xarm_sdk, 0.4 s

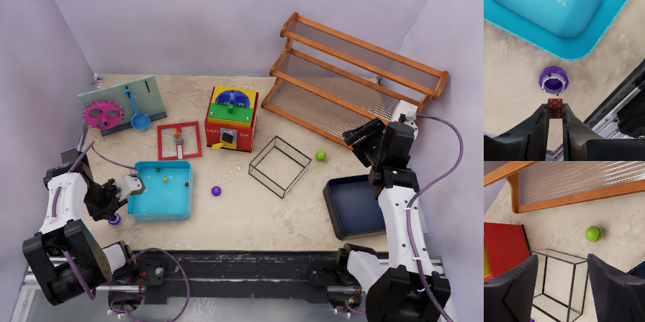R 328 -325 216, 86 -5 -51, -40 -68 -61, 52. L 158 374 71, 10 -21 -97, -87 -50 2, 14. Camera -155 3 963, 48 -2 -88, 0 -100 2
right.set_servo_cartesian([328.4, -324.8, 216.1, -130.0, -37.2, -66.4])
right.set_gripper_position(494)
left.set_servo_cartesian([157.6, 373.5, 71.1, 179.1, -13.3, -60.0])
left.set_gripper_position(136)

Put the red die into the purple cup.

right.set_servo_cartesian([328.3, -324.9, 215.9, -130.1, -37.2, -66.4])
right.set_gripper_position(501)
left.set_servo_cartesian([162.3, 371.6, 72.0, 180.1, -15.1, -60.5])
left.set_gripper_position(0)
